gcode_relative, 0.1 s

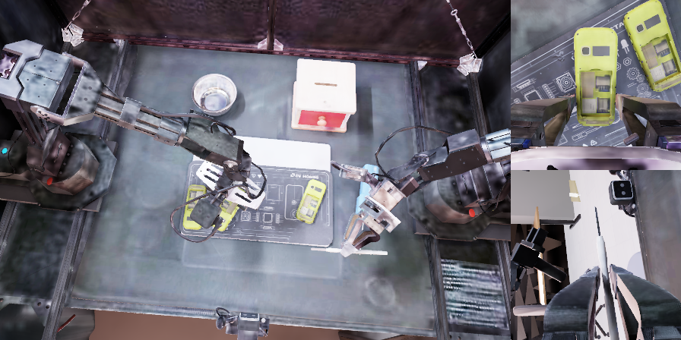R -168 -175 167, -68 63 -37, 41 -8 -91, 7. L -49 62 55, -10 5 -99, 45 89 0, 46. Camera -293 4 865, 37 1 -93, 7 -100 2

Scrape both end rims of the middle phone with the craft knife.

T1 G91 G1 X-4.6 Y-3.3 Z2.8 A0.6 B0.0 C1.0 S0.0
T2 G91 G1 X0.1 Y3.2 Z-0.4 A0.3 B0.3 C6.6 S1.0
